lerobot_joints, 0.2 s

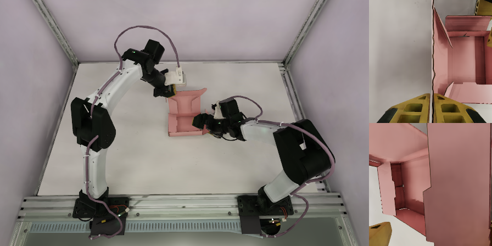R joints 24 95 42 4 -27 42, 317 -79 53, 33 66 -67, -1 -71 -70, 79. L joints -24 122 118 -66 27 61, 413 35 171, 8 -53 -84, -100 -2 -9, 1. Camera -112 -3 852, 49 -1 -87, -1 -100 0
{"right_j1.pos": 23.8, "right_j2.pos": 94.8, "right_j3.pos": 41.5, "right_j4.pos": 3.7, "right_j5.pos": -27.5, "right_j6.pos": 42.4, "right_grip.pos": 85, "left_j1.pos": -24.2, "left_j2.pos": 122.3, "left_j3.pos": 117.7, "left_j4.pos": -65.8, "left_j5.pos": 26.7, "left_j6.pos": 60.9, "left_grip.pos": 1}

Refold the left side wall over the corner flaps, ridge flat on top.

{"right_j1.pos": 26.1, "right_j2.pos": 92.9, "right_j3.pos": 39.5, "right_j4.pos": 9.5, "right_j5.pos": -22.0, "right_j6.pos": 45.4, "right_grip.pos": 85, "left_j1.pos": -25.0, "left_j2.pos": 124.1, "left_j3.pos": 120.5, "left_j4.pos": -68.6, "left_j5.pos": 24.8, "left_j6.pos": 60.0, "left_grip.pos": 0}
